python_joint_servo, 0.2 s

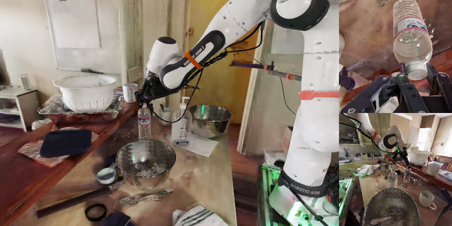R joints -5 9 -4 -122 -20 158 33, 664 -118 208, 42 -20 -88, 43 90 0, 34. Camera 211 644 528, 35 -86 -38, -92 -39 3
arm.servo_j([-0.092, 0.164, -0.077, -2.130, -0.349, 2.759, 0.568])
arm.gripper.move(0.034)

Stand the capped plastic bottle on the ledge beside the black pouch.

arm.servo_j([-0.087, 0.050, -0.038, -2.117, -0.264, 2.632, 0.454])
arm.gripper.move(0.000)
